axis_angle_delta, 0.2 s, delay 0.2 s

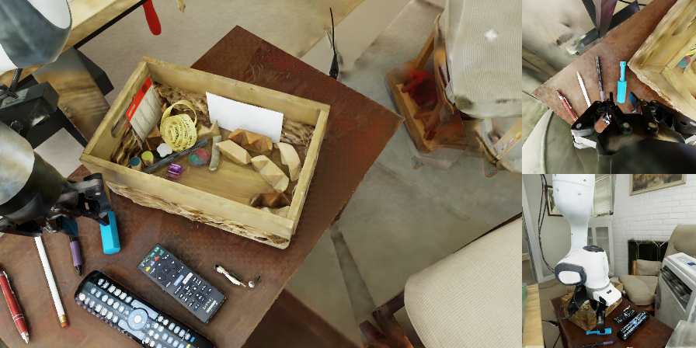R 341 -126 55, 6 10 -99, 48 87 12, 39. Camera 641 -85 545, -31 33 -89, 74 68 -1

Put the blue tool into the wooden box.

position: 1.5 0.5 -1.3; rotation: -0.87 0.49 0.00 7.3; gripper: 3.8
